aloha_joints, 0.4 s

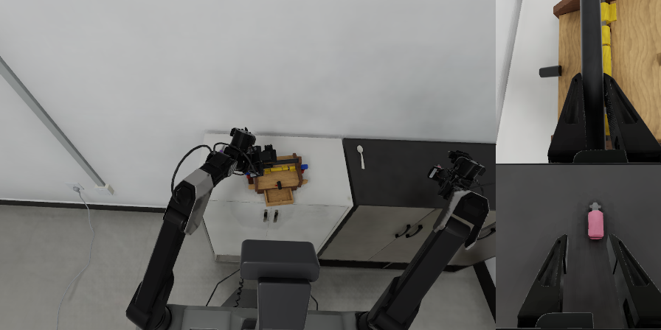R joints -36 138 -96 -11 10 -6, 511 -660 49, 76 -34 -55, -40 -92 0, 35. L joints -29 134 -115 20 -24 53, 475 -10 117, 38 -69 -61, -90 -14 -41, 17. Camera -84 50 927, 56 2 -83, 3 -100 0
[-0.513, 2.346, -2.007, 0.352, -0.418, 0.925, 0.16, -0.627, 2.401, -1.669, -0.193, 0.183, -0.097, 0.33]

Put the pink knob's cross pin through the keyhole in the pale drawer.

[-0.513, 2.358, -2.016, 0.377, -0.416, 0.924, 0.00, -0.646, 2.446, -1.762, -0.142, 0.191, -0.102, 0.34]
